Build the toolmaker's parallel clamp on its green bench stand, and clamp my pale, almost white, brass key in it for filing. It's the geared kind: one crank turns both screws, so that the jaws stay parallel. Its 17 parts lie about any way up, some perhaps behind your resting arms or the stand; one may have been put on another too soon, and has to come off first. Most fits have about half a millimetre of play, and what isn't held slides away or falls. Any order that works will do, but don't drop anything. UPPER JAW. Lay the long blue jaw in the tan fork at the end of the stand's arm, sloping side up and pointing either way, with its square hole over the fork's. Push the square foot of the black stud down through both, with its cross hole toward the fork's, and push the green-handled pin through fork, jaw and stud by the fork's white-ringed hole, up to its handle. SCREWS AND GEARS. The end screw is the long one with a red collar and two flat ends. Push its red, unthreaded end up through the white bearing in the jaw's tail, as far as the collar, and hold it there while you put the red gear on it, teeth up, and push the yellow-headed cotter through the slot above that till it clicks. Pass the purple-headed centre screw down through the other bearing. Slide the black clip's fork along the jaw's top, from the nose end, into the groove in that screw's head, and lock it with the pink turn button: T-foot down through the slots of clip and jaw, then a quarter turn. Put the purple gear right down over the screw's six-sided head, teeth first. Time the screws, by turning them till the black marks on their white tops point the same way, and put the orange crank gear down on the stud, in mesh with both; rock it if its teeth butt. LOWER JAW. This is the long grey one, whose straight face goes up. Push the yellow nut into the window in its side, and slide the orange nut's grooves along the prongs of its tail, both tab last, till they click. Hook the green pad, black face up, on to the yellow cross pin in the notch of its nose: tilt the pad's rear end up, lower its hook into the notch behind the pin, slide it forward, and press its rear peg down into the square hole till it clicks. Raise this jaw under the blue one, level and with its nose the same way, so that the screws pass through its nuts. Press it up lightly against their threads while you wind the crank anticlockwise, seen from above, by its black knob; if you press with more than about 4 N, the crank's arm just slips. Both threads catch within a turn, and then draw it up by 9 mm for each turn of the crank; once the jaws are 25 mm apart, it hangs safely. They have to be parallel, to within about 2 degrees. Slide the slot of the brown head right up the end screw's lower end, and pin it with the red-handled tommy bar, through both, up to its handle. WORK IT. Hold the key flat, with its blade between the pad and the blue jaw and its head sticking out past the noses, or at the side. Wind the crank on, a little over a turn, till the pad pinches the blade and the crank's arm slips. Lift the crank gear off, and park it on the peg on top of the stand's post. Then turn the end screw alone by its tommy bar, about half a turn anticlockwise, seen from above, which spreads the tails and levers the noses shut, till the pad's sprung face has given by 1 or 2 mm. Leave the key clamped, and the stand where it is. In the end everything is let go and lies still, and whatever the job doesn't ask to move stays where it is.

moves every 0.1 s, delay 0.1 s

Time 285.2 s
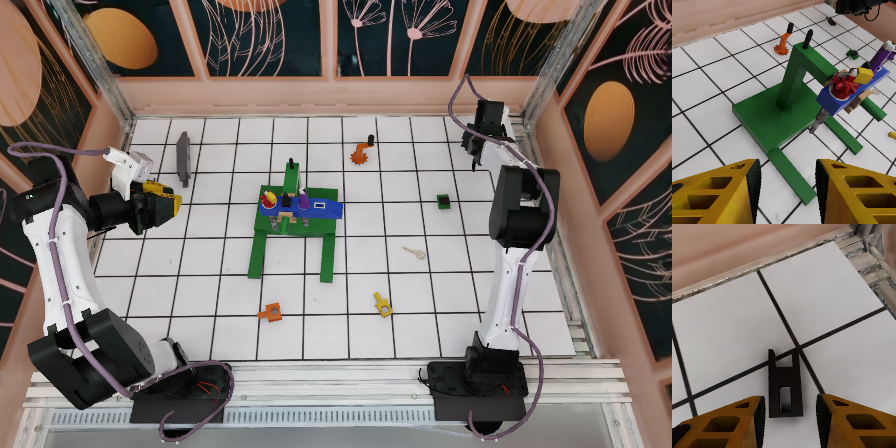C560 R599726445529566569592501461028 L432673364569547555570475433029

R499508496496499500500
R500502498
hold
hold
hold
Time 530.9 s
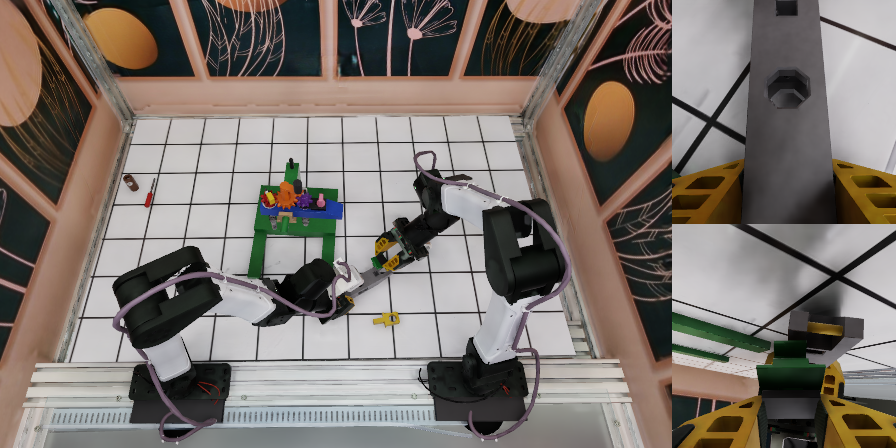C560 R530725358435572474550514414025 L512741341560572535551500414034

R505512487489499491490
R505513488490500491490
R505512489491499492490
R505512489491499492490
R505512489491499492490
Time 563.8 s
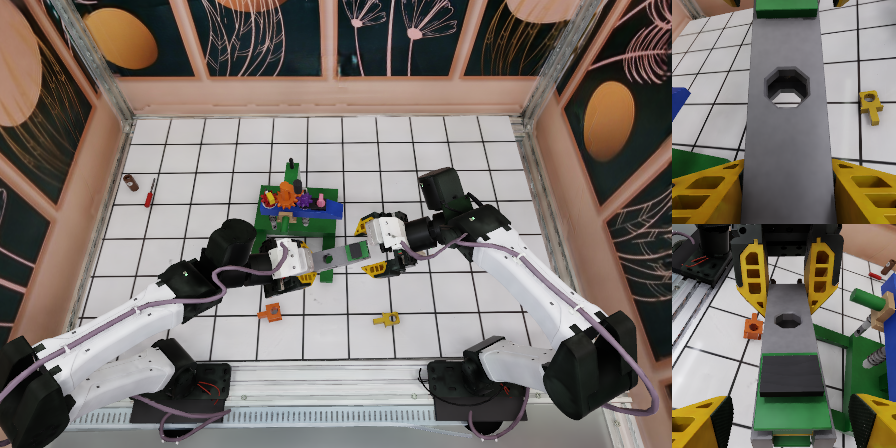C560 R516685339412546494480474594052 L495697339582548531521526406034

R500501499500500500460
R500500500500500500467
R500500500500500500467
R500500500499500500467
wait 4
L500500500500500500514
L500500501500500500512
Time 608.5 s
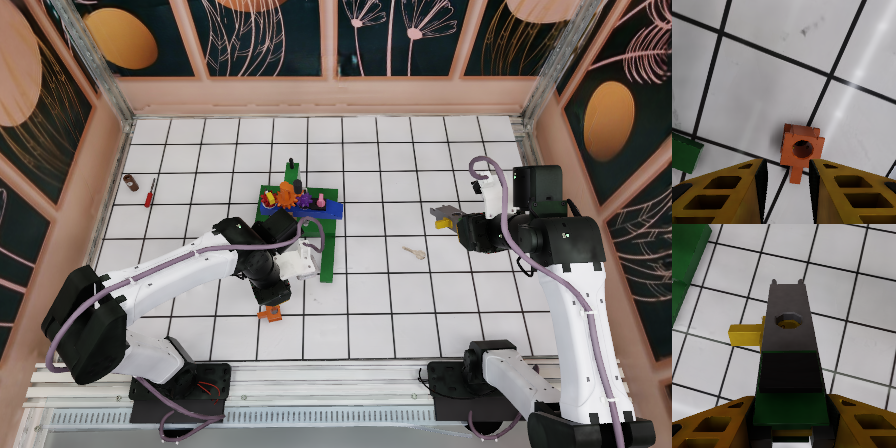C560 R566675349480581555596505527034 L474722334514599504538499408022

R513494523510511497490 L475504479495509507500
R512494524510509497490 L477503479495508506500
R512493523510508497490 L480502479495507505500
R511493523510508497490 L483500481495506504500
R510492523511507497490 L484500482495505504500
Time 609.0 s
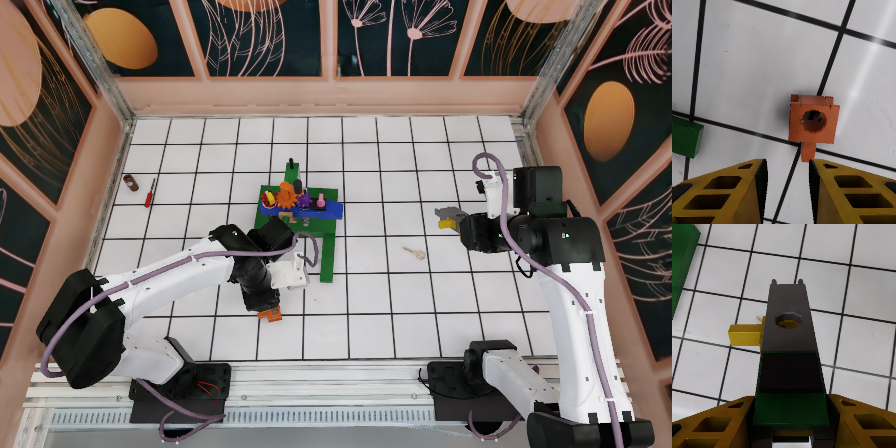C560 R567676349483582555598506521034 L468726332506600505530503405022

R508490522511505497490 L485500482495505504500
R505489520510503498490 L485501482495505504500
R502488516509501499490 L487499483495504502500
R500490512507500500490 L490498483494503501500
R500493508505500500490 L492496484494502500500
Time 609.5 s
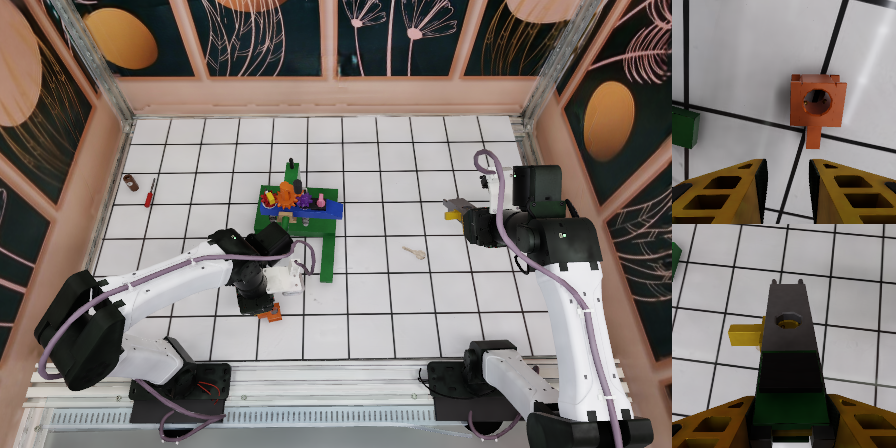C560 R569676353489579560599502516034 L464728332502600506525505403022

R499495505 L494495485494501500500
R500498502 L494495485494501500500
R499499500 L494495484494501500500
L495495484494501500500
L494496485494500500500
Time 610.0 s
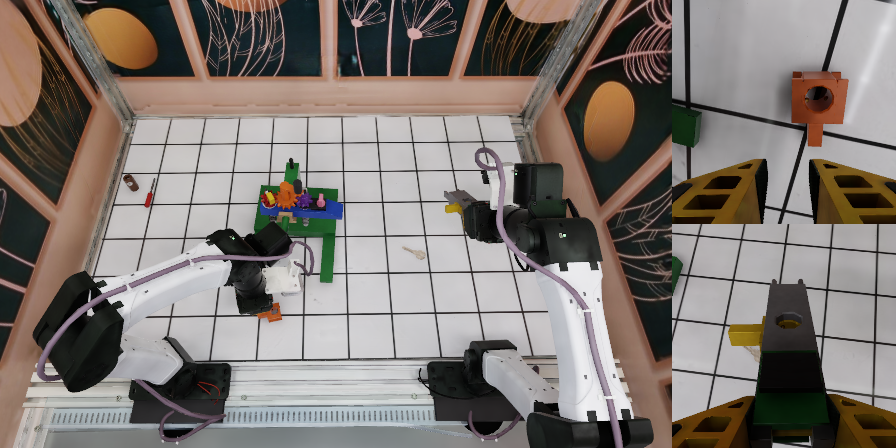C560 R569674355489577563599501516034 L464727332502600507524506403022

L494498485494500501500
L495500486494500501500
L496501489495500501500
L498501493496500500500
L500501497
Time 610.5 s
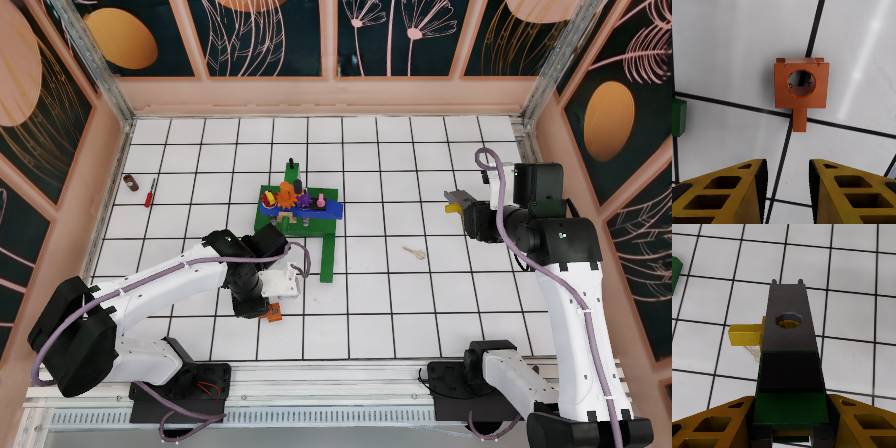C560 R569674355489577563599501516034 L462726328501600503524502403022

hold
hold
hold
hold
L501508500501501501518
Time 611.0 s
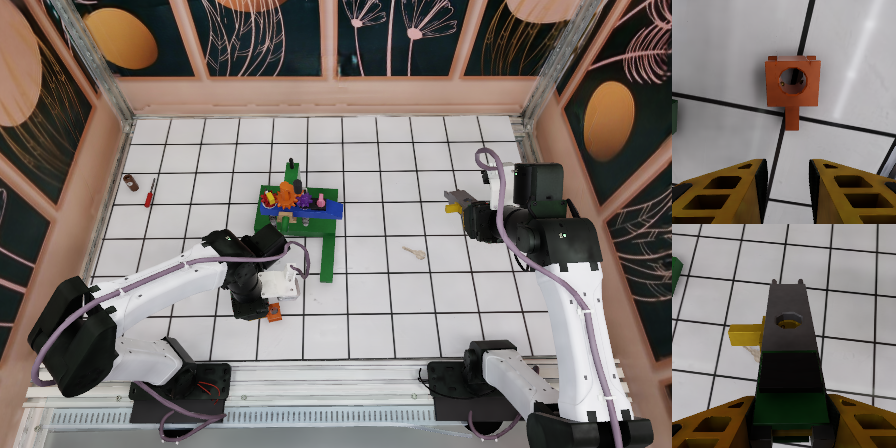C560 R569674355489577563599501516034 L462727328502600501524500403022

L501516499501501501518
L502522499501502501509
L506523503
L509517507503501499500
L510516508504501499500
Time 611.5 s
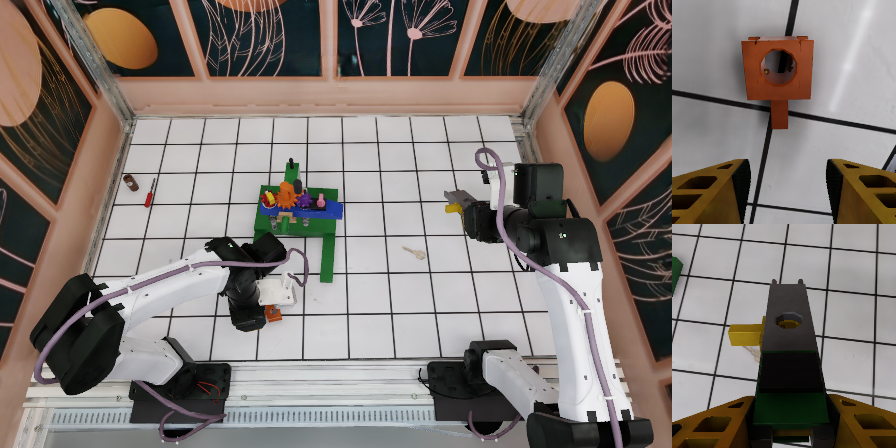C560 R569674355489577563599501516034 L460732325499600498524498403039

L511515509504501498500
L509516507504501499500
L509513507504501499500
L509511507504501498500
L509511508504501499500
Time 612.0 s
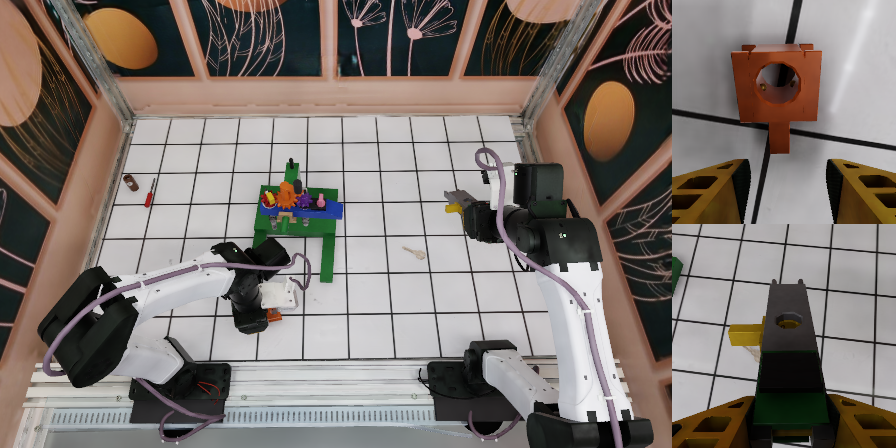C560 R569674355489577563599501516034 L460737325499600498524498403039

L508512507504501499500
L507511506503501499500
L507510506504501499500
L507507507503501499500
L507506507503501499500
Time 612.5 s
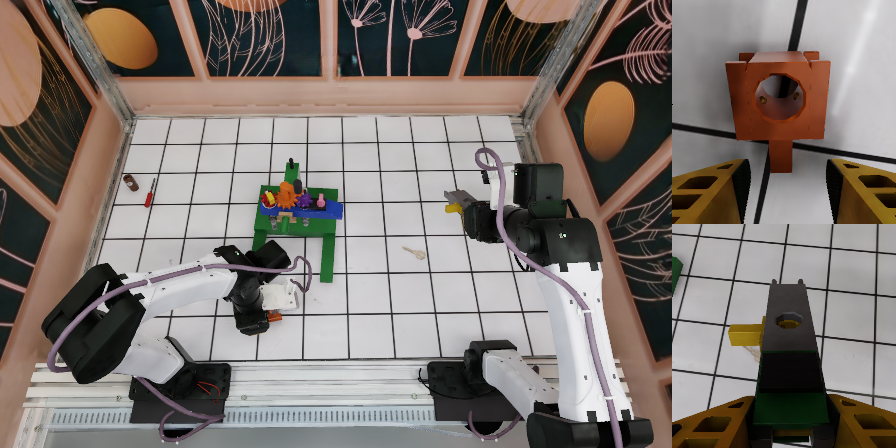C560 R569674355489577563599501516034 L461740326500600499524499403039

L507505506503501500500
L507504506503501499500
L506503505503501500500
L506503505503501500500
L505503504
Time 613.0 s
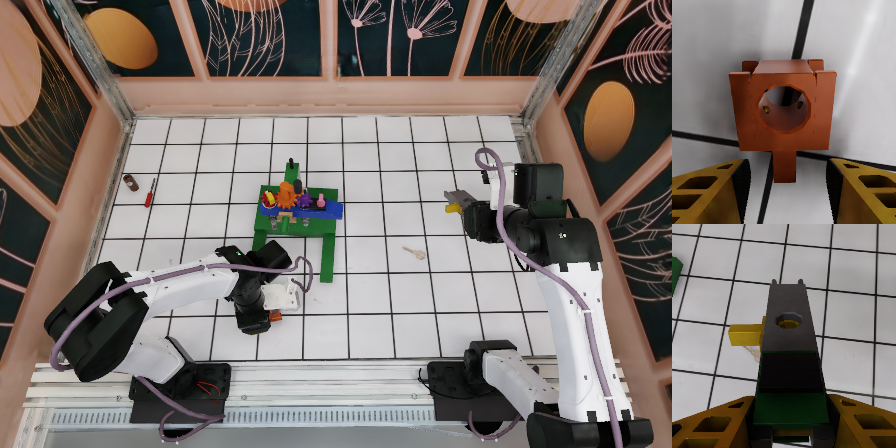C560 R569674355489577563599501516034 L462741326500600499523499403039

L503502504
L501500504
L500499503
hold
hold
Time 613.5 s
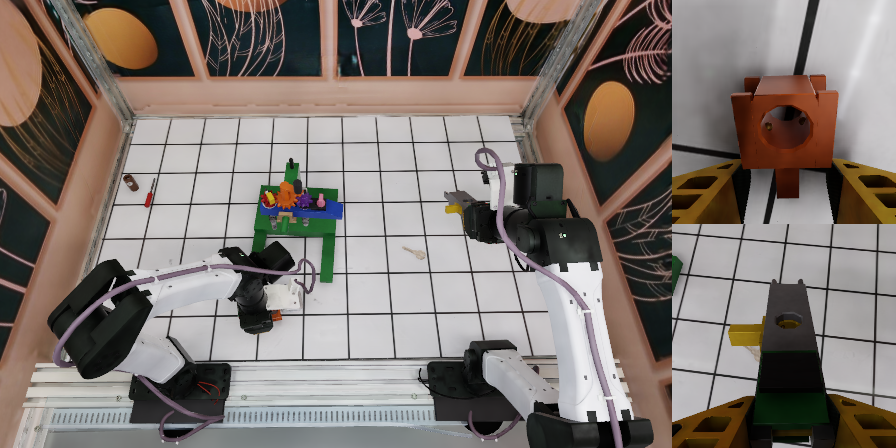C560 R569674355489577563599501516034 L463741327500600501522501402039

hold
L500500500500499500460
L501500500500499500460
L501500500500500500484
L501500500500500499492
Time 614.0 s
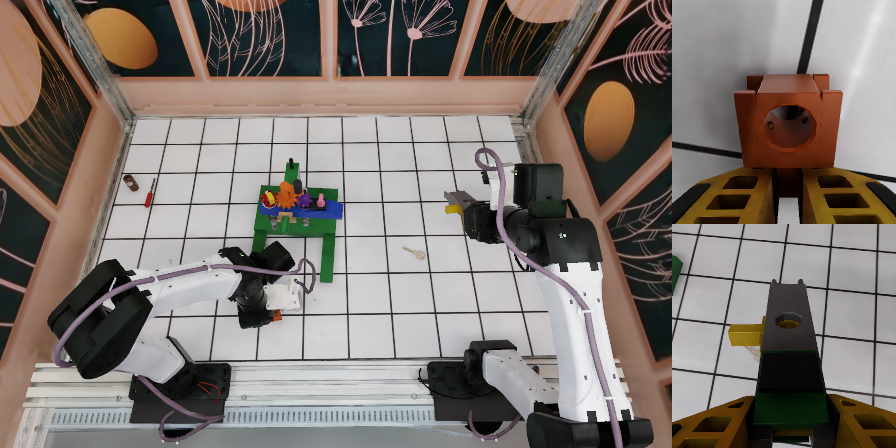C560 R569674355489577563599501516034 L462741327500600501523501403010

L500499500500500499492
L500499500500500499492
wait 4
R494498500500494502490 L500485501
R487497500501488503490 L499470501
R484496499501485503490 L499463500
R478496498502479505490 L501458499500504494492
R473495498502475506490 L499461494498507491492
R469496497502472506490 L494467494497510488492
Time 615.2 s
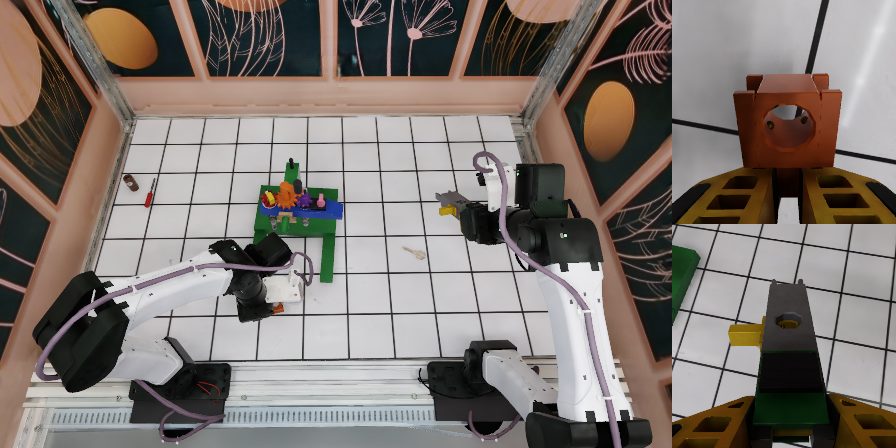C560 R567674354481576562597503526034 L464732329505600505522504403009

R467498495502470506490 L494470496497513485492
R465500494503469506490 L498477500498513486492
R464501492503468507490 L503482502498513487492
R464506491502467507490 L506485503498513488492
R464511490501467507490 L507485505499512487492
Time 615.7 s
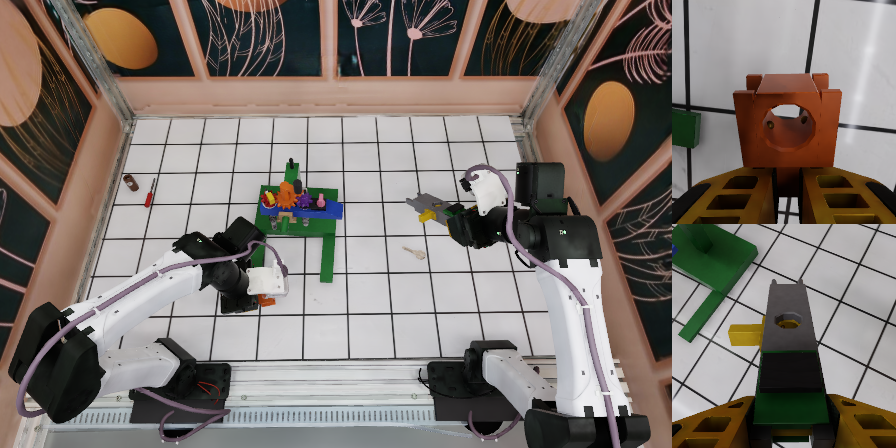C560 R558673352460573556584506553034 L461724330519598505514502401009

R464516487500467507490 L514483506500511488492
R463520485499467508490 L521483505500510489492
R461522483500466508490 L525482505501508490492
R460523482500466509490 L525485506500506491492
R459524480501467509490 L522488504500506492492
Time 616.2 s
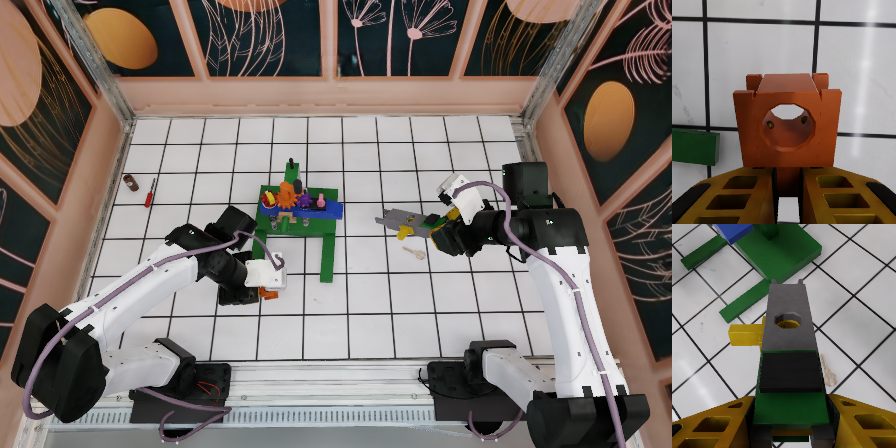C560 R549679348441571539562508578034 L464721333528596504507501400010

R459524481502468510490 L521488504499505493491
R458525480503468510490 L518489504500504493491
R458526480504469510490 L516490504500504494492
R467517485503476510490 L513491503500503494492
R466515485504478510490 L512492503501503495492
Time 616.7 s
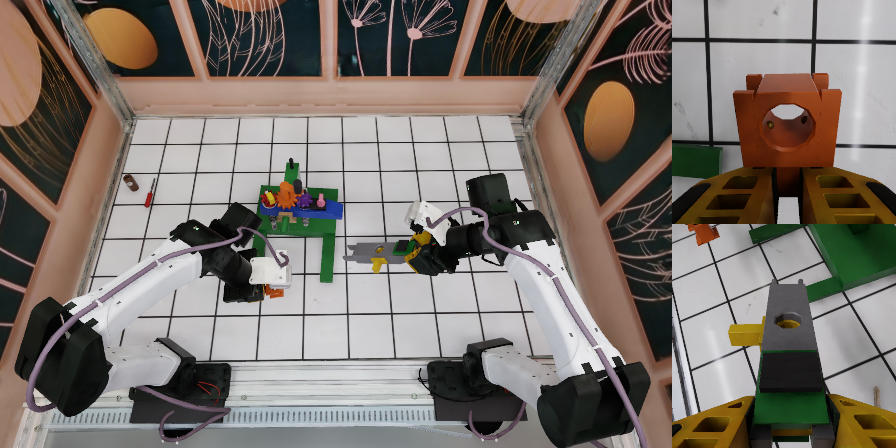C560 R538690341429569516532510594034 L466720334531595502506500400010

R464513486505480510490 L512491503501503495491
R462515483504479510490 L512491503501503495492
R464510485504483511490 L510493503501503496491
R468504489504487511490 L507496501500502497492
R471500490503489511490 L503499500
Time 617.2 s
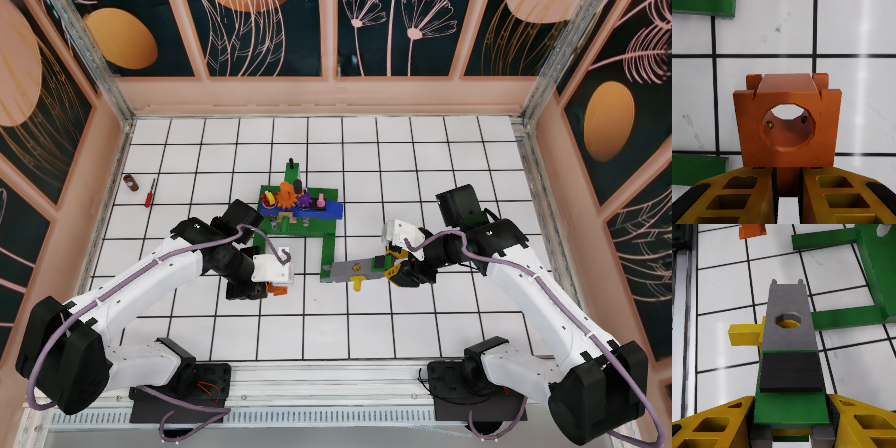C560 R528696337425565506512504599034 L469718334534594502504501400010

R474498491501491510490
R478497491500492510490
R480499490499493509490
R482500490499493508490
R483500489499493508490
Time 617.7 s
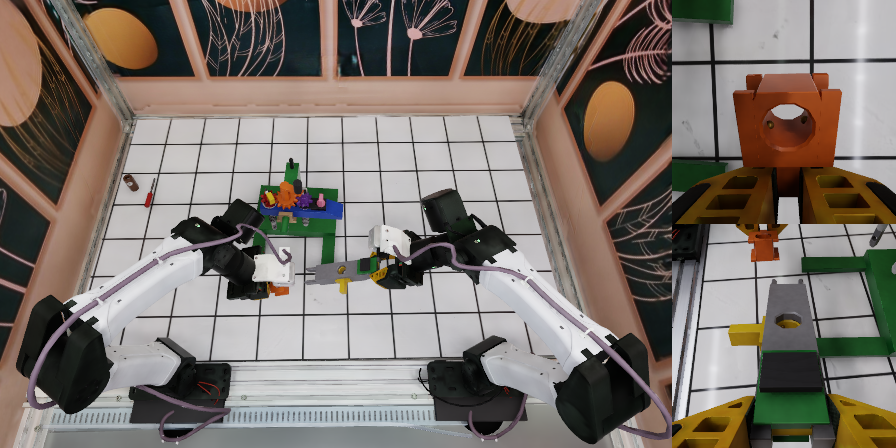C560 R522696336421561505505499600034 L470718334535594501503500400010

R484500490499493507490
R485500490498494507490
R488500491498494506490
R491501492497495505490
R493502492497495505490
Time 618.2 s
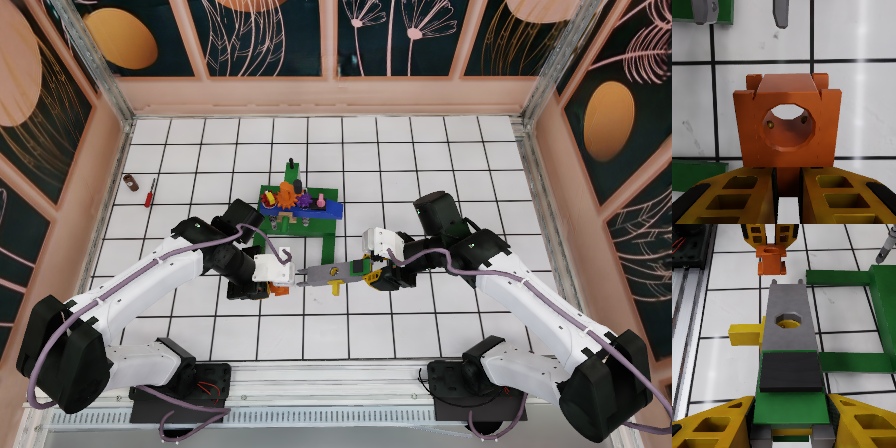C560 R518695335419559504503497600034 L470718334535594501503500400010

R493502491497495505490
R493503491497495505490
R493502491497495504490
R494501492497495504490
R495499494498496503490
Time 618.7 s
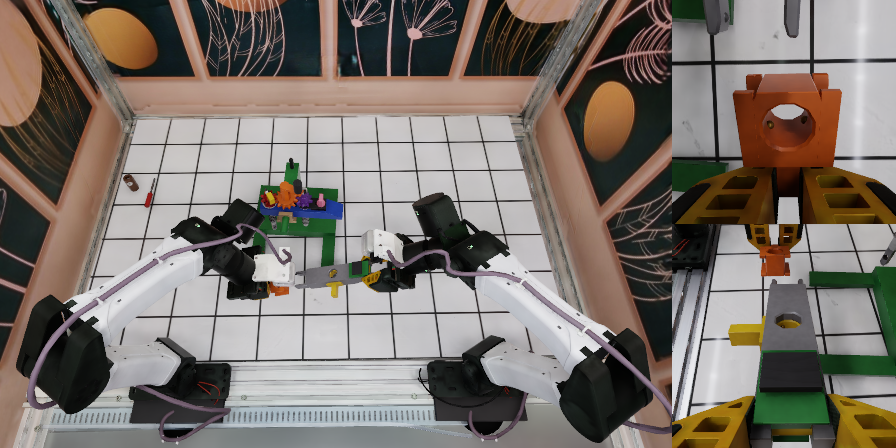C560 R518696334418557502501498600034 L470718334535594501503500400010

R497500496498498502490
R499501498
hold
hold
hold
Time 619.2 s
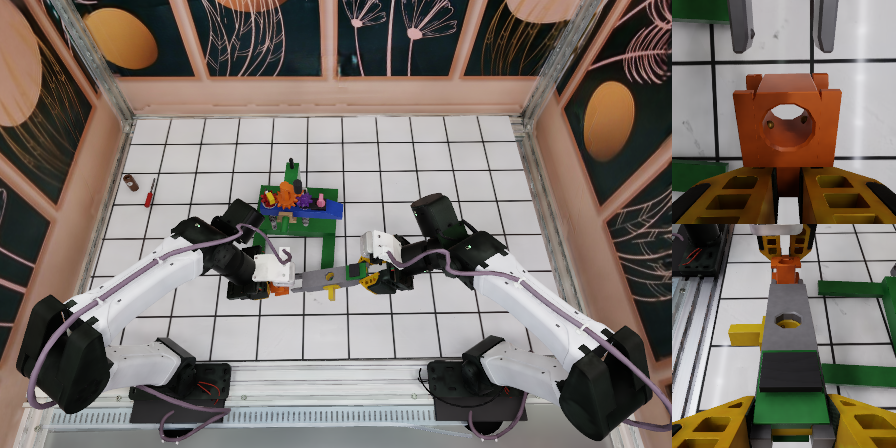C560 R517696333417555499498499600034 L470718334535594501503500400010

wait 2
L503501501501501500491
L505502501
L507503502
L505502501
L503502500
hold
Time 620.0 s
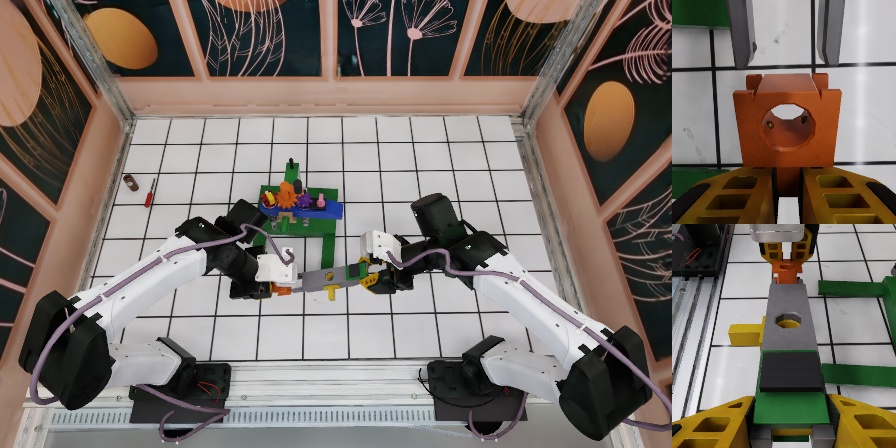C560 R517696333417555499498499600034 L471719335535594501501501400010

hold
hold
hold
hold
hold
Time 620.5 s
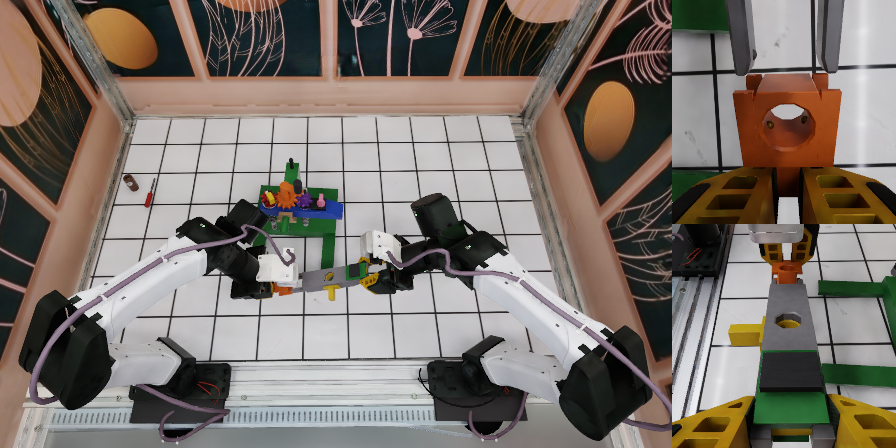C560 R517696333417555499498499600034 L472719335536593501501501400010

hold
hold
hold
L501500500500500501491
L502499500
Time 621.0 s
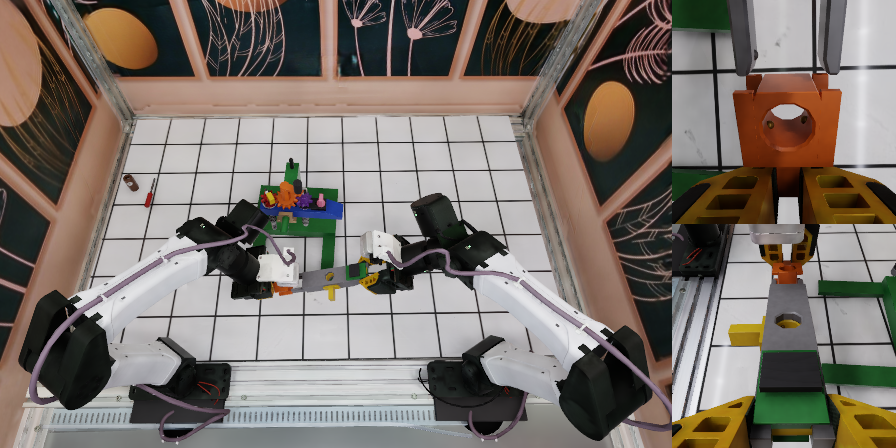C560 R517696333417555499498499600034 L472719335535594502502501400010

L504499500500501502491
L505498501
L505497502
L505497502
L503497501
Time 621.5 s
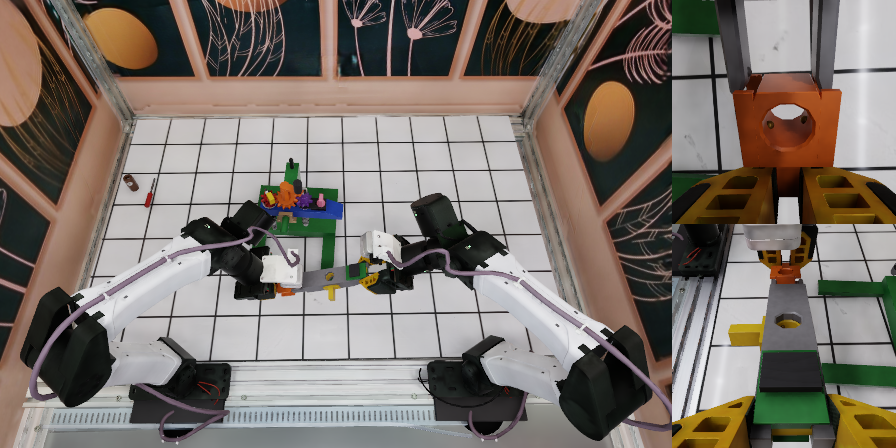C560 R517696333417555499499499600034 L473719334534594502500502400010

L502498501
L501498501
L501498501
hold
hold
hold
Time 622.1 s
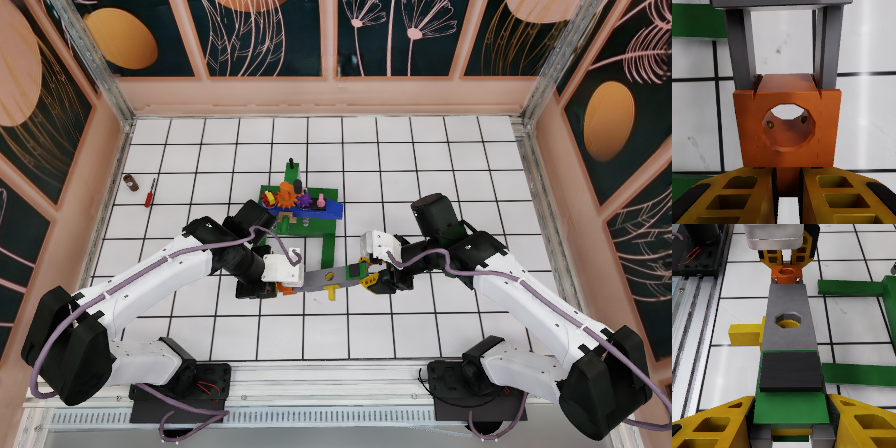C560 R517696333417555499499499600034 L474718335534594502501502400010

hold
hold
hold
R499500499 L502499500
R498499498500499501490 L504497501501500498491
R497499498500498501490 L506496501501501497491
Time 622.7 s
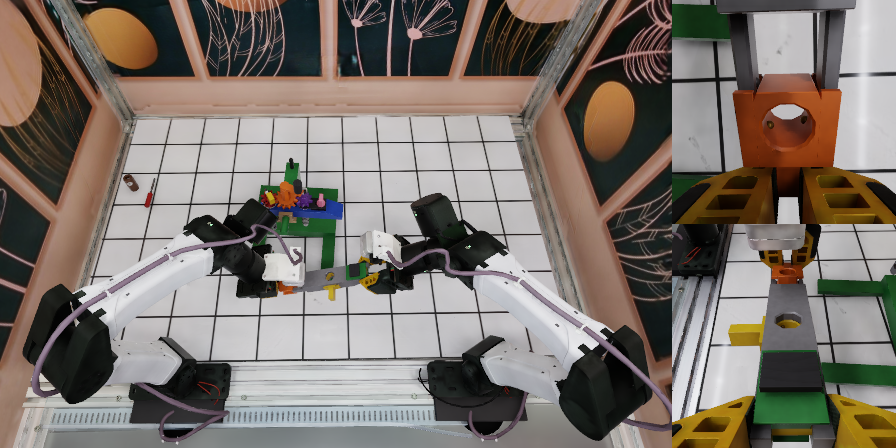C560 R517696333417555499499499600034 L474718335533594502501502400010

R496498498500497502490 L507495502501501496491
R495498497500497502490 L509494502502501495491
R494498497501496503490 L511493503502501494491
R494498497501496503490 L513492504502501493491
R494498497501497503490 L514491505503502491491
R494497497501497503490 L516489505503502490491
R494497497501497503490 L518488506503503489491
R494498497501497503490 L520487506504503488491
R495498497501497503490 L522486507504503487491
R495497497501497502490 L524485508504503486491
R495497497500497502490 L526483508505504485491
R497497498 L527483510505504485491
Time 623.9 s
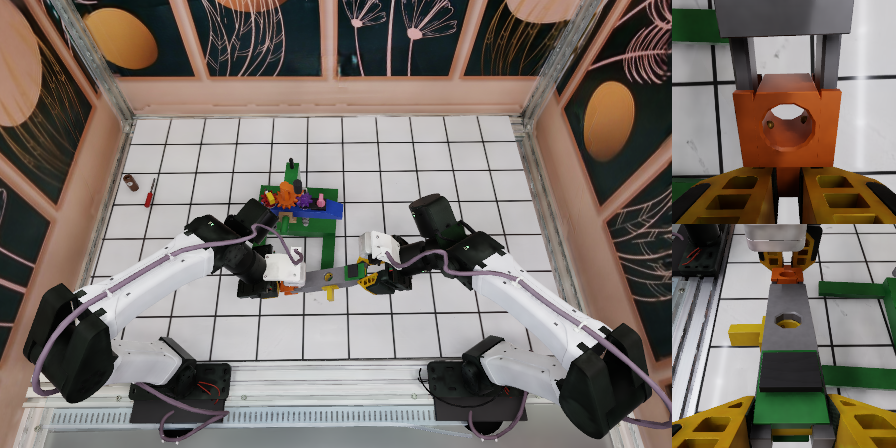C560 R516696333416555499498499600034 L475718334534594501500501400010

R498496498 L528482511506504484491
R499496498 L530481512506504483491
R499496498 L531480513507504482491
R499497498 L531480513507504482491
R499496498 L530480513507504483491
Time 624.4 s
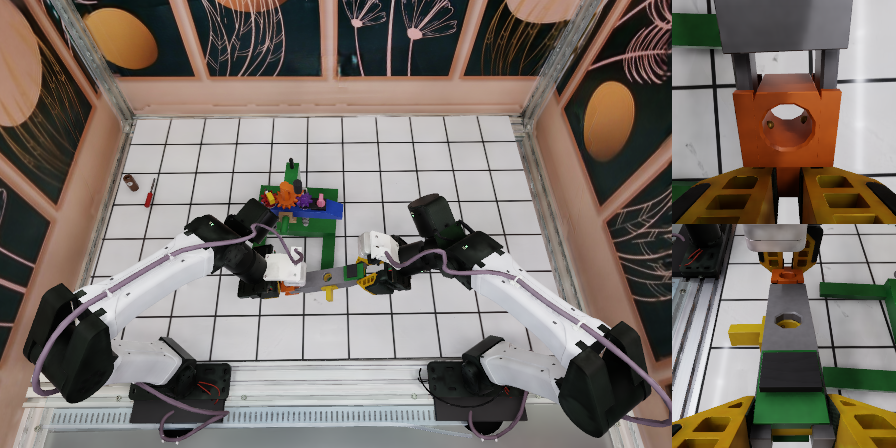C560 R516696333416555498497499600034 L475718334535594500500500400010

R499497498 L530480513507504483491
R499496498 L530480513507504483491
R499497498 L530480513507504483491
R499497498 L530480513507504483491
R499497498 L530480513507504483491
R499497498 L530480513507504483491
R498497498 L532479513507504482491
R497497498500498502490 L534477513507504482491
R496497497500497502490 L535476513508504481491
R495498497500497502490 L537474513508504480491
R494498496500496503490 L538473513508504480491
R493498496501496503490 L539471514508503479491
R494497497501497503490 L540470514509503479491
R494497497502497503490 L541468515509504478491
R494497497502497503490 L540469516510504478491
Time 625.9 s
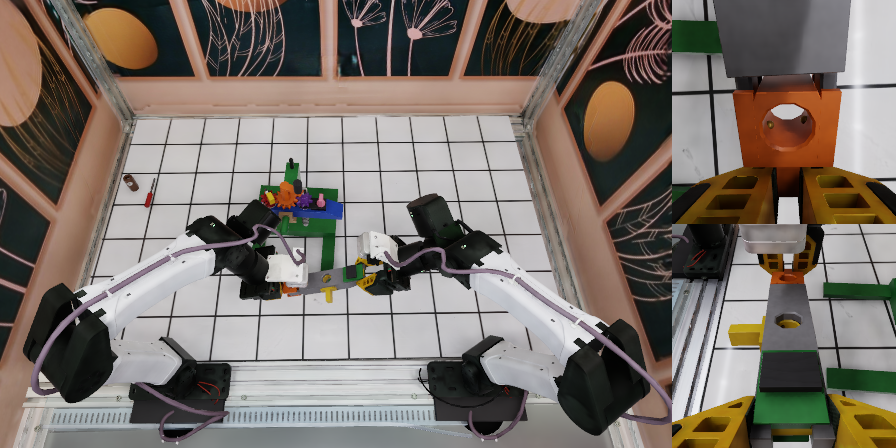C560 R515697332416554497497501600034 L476717333536593500500500400010

R494497498502497503490 L538470516510504478491
R495497498502497503490 L538470516510504479491
R494497498502497503490 L537470516510504479491
R494497498502497503490 L536470516509504479491
R495497498502497503490 L536471516509504479492
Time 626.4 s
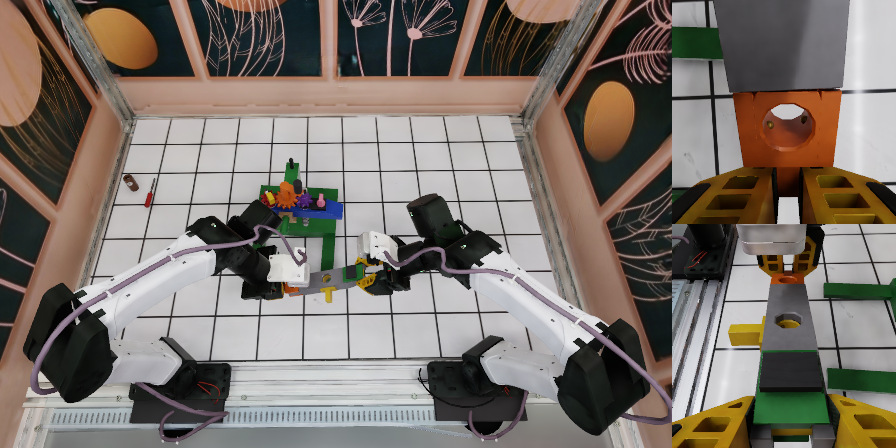C560 R515697332416554497497501600034 L477717333537593500500500400010

R495497498502497503490 L536471516509504479492
R494497498503497503490 L536471516509504479492
R494497497502496503490 L538469516509504479492
R493497496502496503490 L540468516509504478492
R492497495501495503490 L541466516509505478492
R491497494501495504490 L543465516509505477492
R491497494501494504490 L545464516510505476492
R490496493501494504490 L548463516510506476492
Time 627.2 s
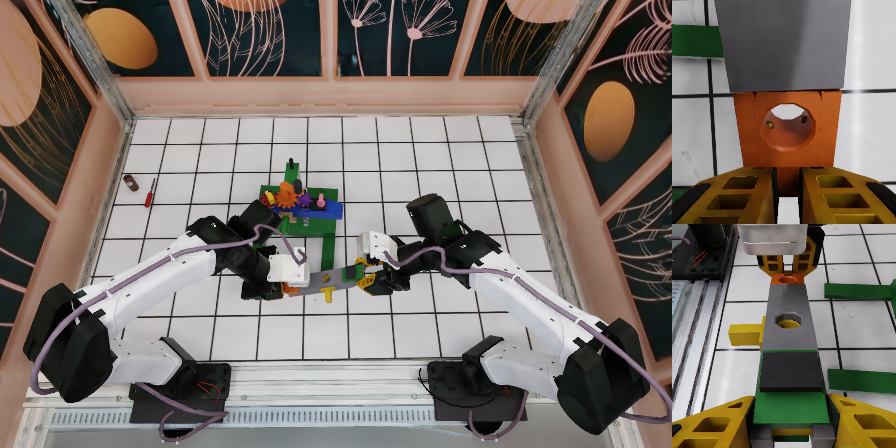C560 R515697332416554496497502600034 L477717333536593500501499400010

R490496493501494504490 L550461517510506475492
R491496494501494504490 L552459518511507474492
R491496495501495504490 L554458519511507473492
R491496495501495504490 L556457520512508472492
R492496495502495504490 L557457521513508471492
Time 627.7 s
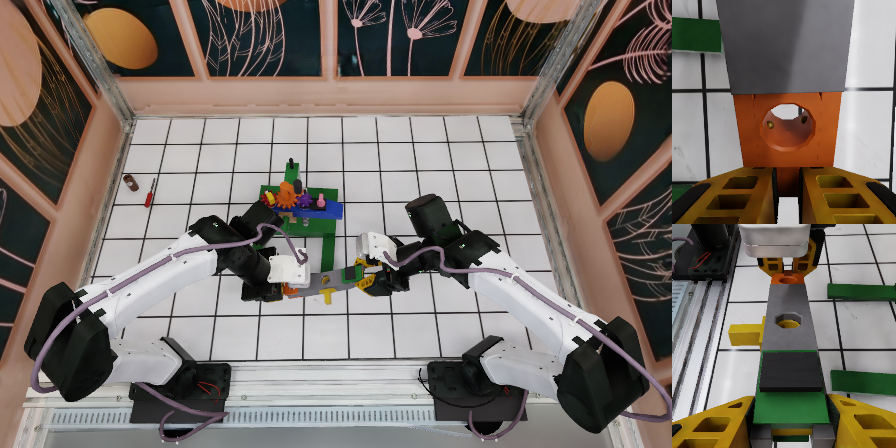C560 R515697332416554495496503600034 L477717332534594498503497400010

R492496495502495504490 L557457521513508471492
R492496495502495504490 L556457521513509471492
R492496495502495504490 L556457521513509471492
R492496495502495504490 L557457521513509471492
R492496495502495504490 L557457521514509470492
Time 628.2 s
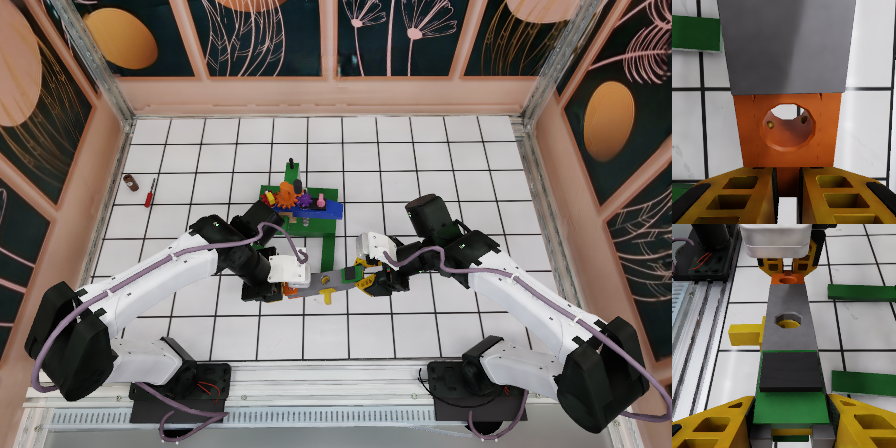C560 R515697332416554495496503600034 L477717332534594498504496400010

R492496495502495504490 L557458522514509470492
R492496495502495504490 L557458522514509470492
R492496496502495504490 L557458522514509470492
R492496495502495504490 L557458521514509470492
R492496495502495504490 L557458522514509470492
R492496495502495504490 L557458522514509470492
R492496496502495504490 L557458522514509470492
R492496496502495504490 L557458522514509470492
R492496495502495504490 L557458522514509470492
R492496495502495504490 L557458522514509470492
R492496495502495504490 L557458521514509470492
R492496495502495504490 L557458522514509470492
R492496496502495504490 L557458522514509470492
R492496495502495504490 L557458522514509470492
R492496495502495504490 L557458522514509470492
R500500500500500500490 L500500500500500500492
hold
L503499501
L503499501
L503499501
L503499501501500498514
L503499501501500498514
L503499501501500499511
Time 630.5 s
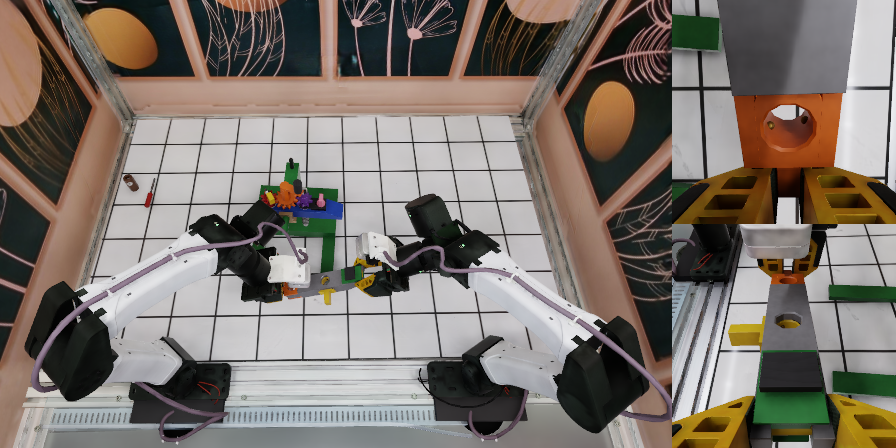C560 R514697331416553494495503600034 L477716332534594497503496400016

R501501502 L503499502
R501501502 L503499502
R501501502 L503499502
R501501502 L503499502
R501501502 L503499502
R501501502 L502499502
R501501502 L502499502
R501501502 L502499502
R501501502 L502499502
R501500502 L502499502
R501501502 L502499502
R501501502 L502499502
R501501502 L502499502
R501501502 L502499501
R501501502 L502499502
L502499502
L502499501
L502499501
hold
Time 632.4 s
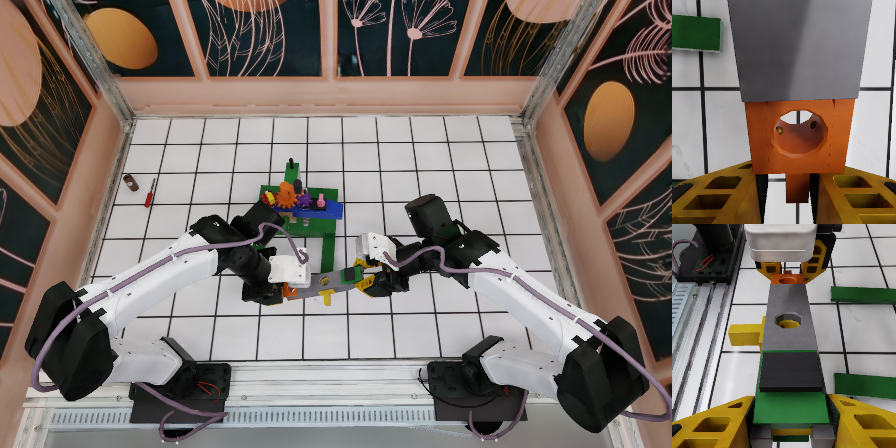C560 R514696331415553494494503600034 L477716332534594498504496400022

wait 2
R498505505500501501490 L495486500
R496510509500502503490 L489472500500499499500
R495514512500502504490 L485461499500498499500
R492520516499502505490 L486457494500492501500
R491520518498503507490 L486461485497486505500
R491519521498503508490 L487480486493479508500
